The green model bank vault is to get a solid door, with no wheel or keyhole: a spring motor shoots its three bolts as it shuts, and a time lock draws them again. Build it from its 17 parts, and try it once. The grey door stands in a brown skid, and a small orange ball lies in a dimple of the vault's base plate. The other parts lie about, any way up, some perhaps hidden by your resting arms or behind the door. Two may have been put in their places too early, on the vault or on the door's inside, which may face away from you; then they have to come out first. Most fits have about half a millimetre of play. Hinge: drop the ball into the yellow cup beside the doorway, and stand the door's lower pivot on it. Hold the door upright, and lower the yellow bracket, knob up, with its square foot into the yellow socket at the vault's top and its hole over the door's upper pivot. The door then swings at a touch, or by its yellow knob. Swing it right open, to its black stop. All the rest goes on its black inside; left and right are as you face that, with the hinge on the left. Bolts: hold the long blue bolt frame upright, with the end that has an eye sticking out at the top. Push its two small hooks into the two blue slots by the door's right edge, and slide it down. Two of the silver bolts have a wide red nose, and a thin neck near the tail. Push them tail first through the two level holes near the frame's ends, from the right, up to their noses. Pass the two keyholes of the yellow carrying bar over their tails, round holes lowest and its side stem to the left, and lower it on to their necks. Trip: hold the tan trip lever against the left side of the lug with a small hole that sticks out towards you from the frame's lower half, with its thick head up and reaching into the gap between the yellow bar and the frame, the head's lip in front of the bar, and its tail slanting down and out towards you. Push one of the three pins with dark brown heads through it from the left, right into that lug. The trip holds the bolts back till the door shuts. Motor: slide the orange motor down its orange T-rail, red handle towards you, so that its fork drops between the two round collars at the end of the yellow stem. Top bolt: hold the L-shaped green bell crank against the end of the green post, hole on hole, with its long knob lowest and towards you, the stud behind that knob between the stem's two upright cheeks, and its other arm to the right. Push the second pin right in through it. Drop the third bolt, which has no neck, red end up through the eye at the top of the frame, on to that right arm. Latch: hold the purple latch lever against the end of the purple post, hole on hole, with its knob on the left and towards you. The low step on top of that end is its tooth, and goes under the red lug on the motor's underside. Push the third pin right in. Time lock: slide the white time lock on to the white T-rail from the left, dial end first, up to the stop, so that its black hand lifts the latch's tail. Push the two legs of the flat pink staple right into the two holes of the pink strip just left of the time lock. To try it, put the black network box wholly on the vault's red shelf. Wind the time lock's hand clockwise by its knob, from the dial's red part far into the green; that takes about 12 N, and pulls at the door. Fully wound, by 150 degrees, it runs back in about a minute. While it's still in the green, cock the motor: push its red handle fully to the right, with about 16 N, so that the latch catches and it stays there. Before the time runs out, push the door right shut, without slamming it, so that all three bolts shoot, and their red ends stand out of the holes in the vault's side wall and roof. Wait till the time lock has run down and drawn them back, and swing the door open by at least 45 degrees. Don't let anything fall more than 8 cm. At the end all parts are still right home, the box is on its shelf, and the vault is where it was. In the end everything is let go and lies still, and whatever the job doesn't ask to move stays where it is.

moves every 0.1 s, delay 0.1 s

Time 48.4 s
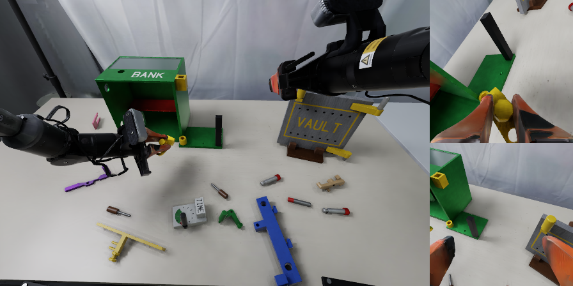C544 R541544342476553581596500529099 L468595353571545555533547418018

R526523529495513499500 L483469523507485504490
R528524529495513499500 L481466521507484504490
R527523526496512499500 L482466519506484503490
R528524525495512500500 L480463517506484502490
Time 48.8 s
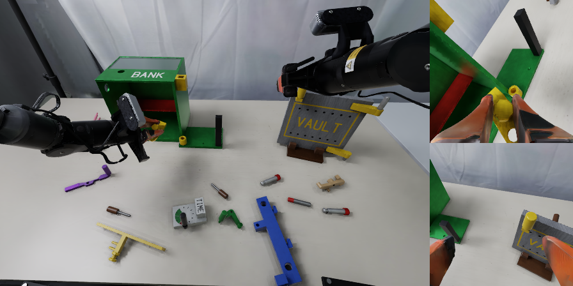C544 R549550351488557581599500515099 L462586360558544568543554428018

R530525525495512500500 L479461514506483501490
R529524523495511500500 L480463512505484500490
R520517514497507500500 L479460508505483499490
R511510507498504500500 L478457506504482498490
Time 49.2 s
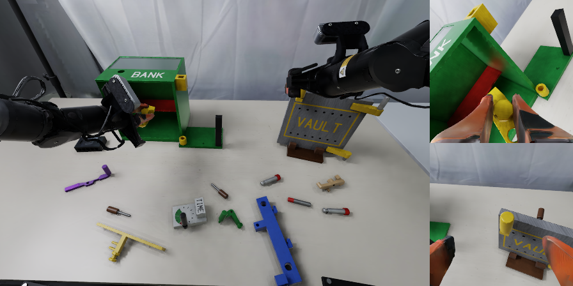C544 R558557359498561579600500502099 L455575364543541580554559440018

R505505503 L480461504504484497490
R503505501 L480460499503484495490
R503505501 L479459495502483494490
R503506501 L481462494502485495490
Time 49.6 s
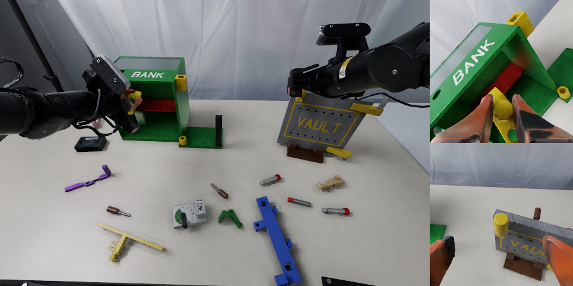C544 R558557360499560580600501501099 L449564364529538588566558453018

R503506501 L481461489501484493490
R503506501 L481461484501484491490
R503506501 L484466484500486491490
R503506501 L486467480499487489490
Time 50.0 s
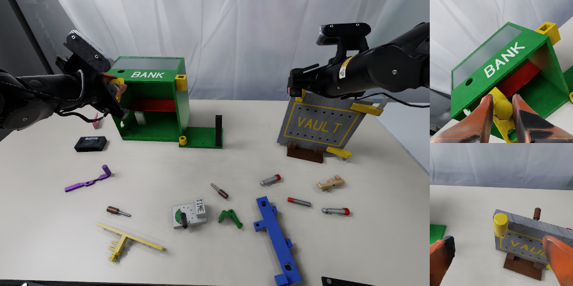C544 R558557360499560580600501501099 L443553360517536592577553465018

R503506501 L487467474498487487490
R503505501 L489471476498489488490
R502503500 L492473471497491487490
R501502500 L495475466496493486490
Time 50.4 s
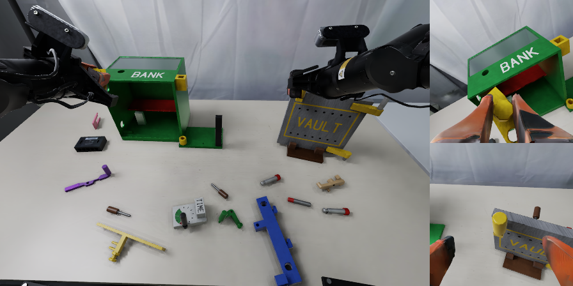C544 R559558360499561579600500501099 L440545353509537592588541475018

L497479469496495488490
L501481466496496487490
L504482464495497487490
L505483463495498486490
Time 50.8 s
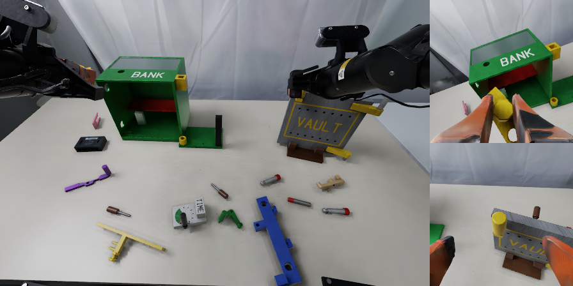C544 R559558360499561579600500500099 L440540342510541590594527478018

L505486468496499487490
L506489473497500490490
L506491478497501492490
L504491481498501494490
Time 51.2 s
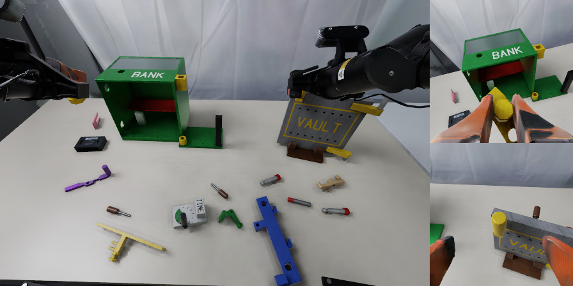C544 R559559360499561579600500500099 L441538333514545588596514478018

L504491484499501495490
L503492487500501496490
L503492488500501497490
L503492489500501496490
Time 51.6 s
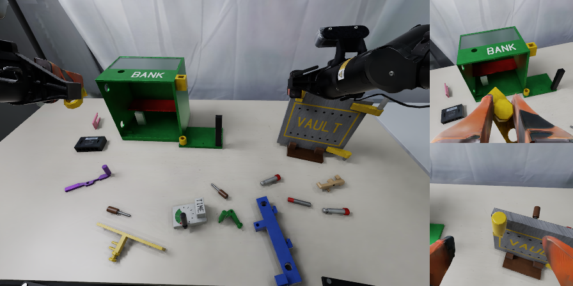C544 R559559360499561579600500500099 L443537329517546587597509477018

L503492489500501496490
L502492490500501497490
L501492493
L500493495
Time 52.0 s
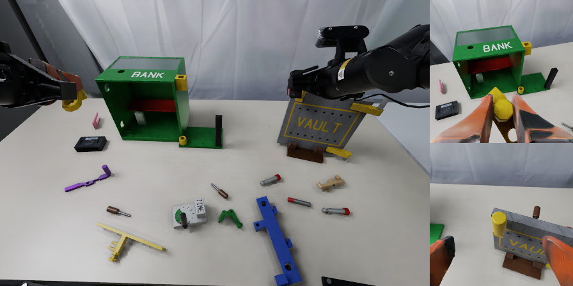C544 R559559360499561579600500500099 L444537326519548586597504476018

L500493497
L500493497
L500493497
L500493497
L500493497
L499493497
L499493498
L499493498
L499493498
L499493498
L499493498
R500504507500500500460 L499493498
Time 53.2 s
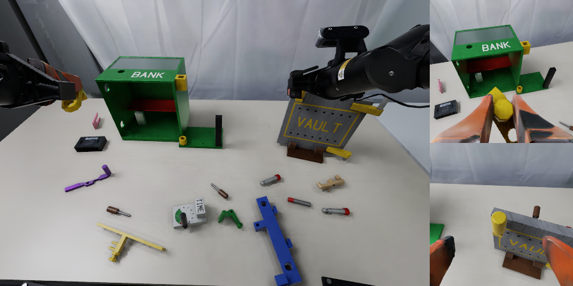C544 R559559360500561579600500500099 L444537326520548586597504476018

R499509514500500500460 L499494498
R499511518501500500460 L499494498
R498508519502500501470 L499494498
R498504517502500501483 L499493498
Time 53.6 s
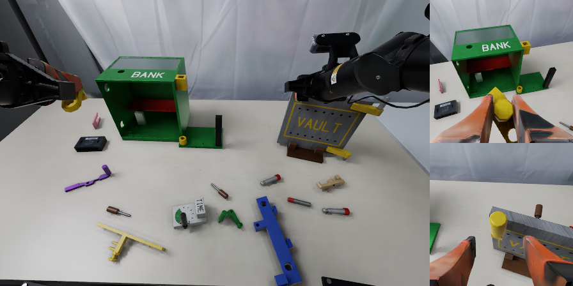C544 R559563363501563578600500500048 L444537326520548586597504476018

R499500512502500501494 L499493498
R499499510 L499494498
R499499510 L499494498
R498500511 L499494498
